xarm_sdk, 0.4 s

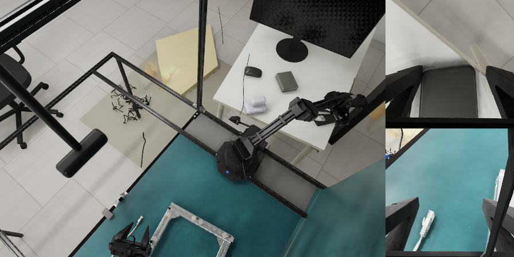R -155 -44 115, -36 87 -33, 91 41 8, 62. L 291 1000 14, 18 18 -97, 70 -72 0, 61. Camera 95 -17 1220, -28 37 -89, 80 60 0
right.set_servo_cartesian([-155.3, -43.8, 114.9, 165.4, -70.3, 128.0])
right.set_gripper_position(850)
left.set_servo_cartesian([291.0, 1000.2, 13.6, -179.8, -14.9, 44.0])
left.set_gripper_position(842)

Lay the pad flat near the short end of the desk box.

right.set_servo_cartesian([-155.4, -43.7, 115.1, 165.4, -70.3, 128.0])
left.set_servo_cartesian([289.3, 1001.7, 14.1, -180.2, -15.1, 44.5])
left.set_gripper_position(270)
